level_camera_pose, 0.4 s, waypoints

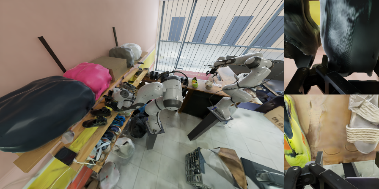R 1186 752 1252, 0 100 0, 87 0 -49, 89. L -354 660 609, -63 66 41, -45 11 -89, 77. Camera 968, 0 69 73, 100 0 0
R796688563500600500587500451089 L412665402437566541455511411077

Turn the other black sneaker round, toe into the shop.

L409666404436565540458514410039
